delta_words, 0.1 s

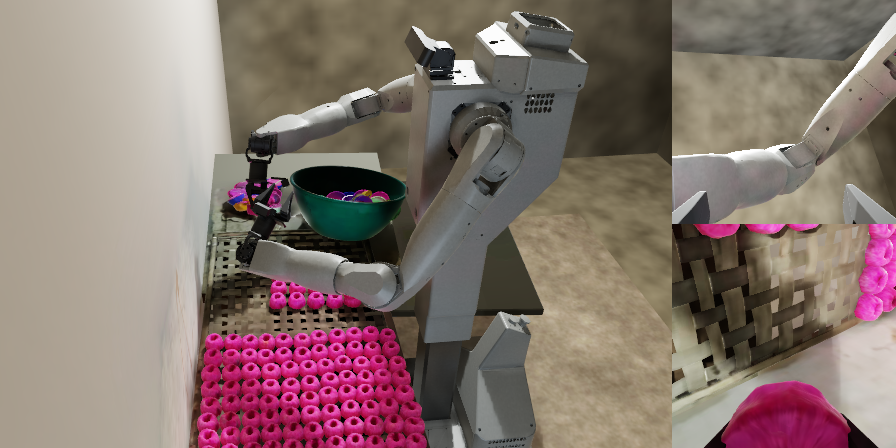R -256 1096 1688, -7 81 -58, 4 -58 -82, 41. L -157 961 1574, 44 -63 64, 89 23 -39, 59. Camera 1332, 0 56 83, 100 0 0

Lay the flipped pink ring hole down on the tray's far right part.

R left 31 down 104 away 19 tipaway 12 ccw 3 tipright 3 close 5 L left 4 near 4 tipleft 1 open 1
